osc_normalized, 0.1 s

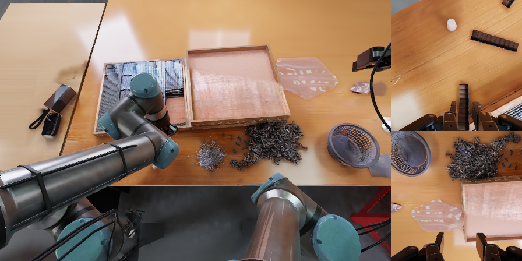R 367 -372 426, 47 -1 -88, 2 100 -1, 48. L 377 156 47, -2 -2 -100, 45 89 -3, 25. Camera 48 24 787, 42 1 -91, -1 -100 -2

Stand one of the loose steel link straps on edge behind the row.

[0.000, 0.000, 0.000, 0.000, 0.000, 0.000, -0.10, -0.001, -0.002, -0.001, -0.001, -0.004, 0.000, 0.41]
